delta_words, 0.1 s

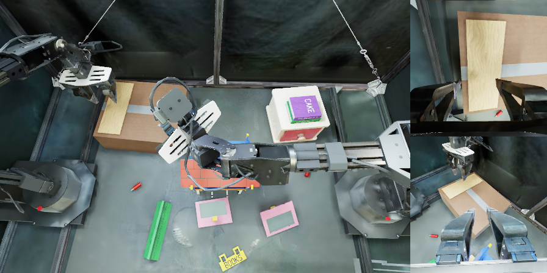R -91 505 289, -59 44 68, 71 -12 69, 16. L -316 646 426, 19 98 -2, 98 -19 -10, 55. Camera 792, -1 91 42, 100 1 0

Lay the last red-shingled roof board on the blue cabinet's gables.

R tipaway 0 close 1 L right 1 down 6 tipaway 0 open 1
